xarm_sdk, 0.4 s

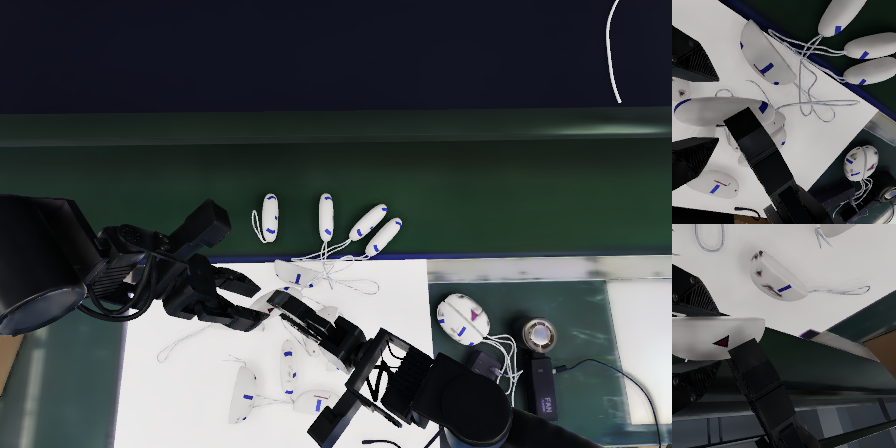R 159 100 106, 47 77 -43, 45 21 87, 41. L 159 139 112, -23 -57 -79, -79 -36 50, 52. Camera 165 19 752, 20 -3 -98, -2 -100 2
right.set_servo_cartesian([158.9, 99.7, 106.5, 116.4, -14.5, 141.4])
right.set_gripper_position(335)
left.set_servo_cartesian([159.2, 138.9, 111.8, 147.5, -21.4, -52.0])
left.set_gripper_position(428)

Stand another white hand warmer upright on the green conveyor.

right.set_servo_cartesian([159.3, 99.2, 106.0, 116.4, -14.5, 141.4])
right.set_gripper_position(248)
left.set_servo_cartesian([155.5, 129.6, 102.3, 147.8, -21.6, -52.1])
left.set_gripper_position(168)
